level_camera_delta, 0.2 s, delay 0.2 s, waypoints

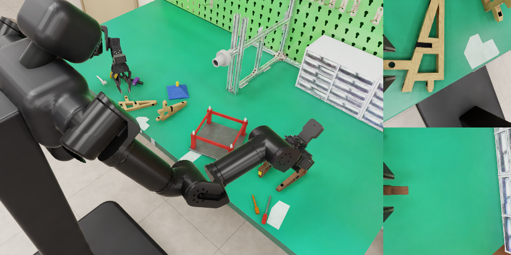R 417 955 753, 58 71 40, 57 0 -82, 35. L -301 1014 1206, 17 87 -47, -94 0 -35, 30. Camera 1057, 1 72 69, 100 -1 0

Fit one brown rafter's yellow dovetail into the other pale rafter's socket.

R506517506500500500499 L502520493499500501501
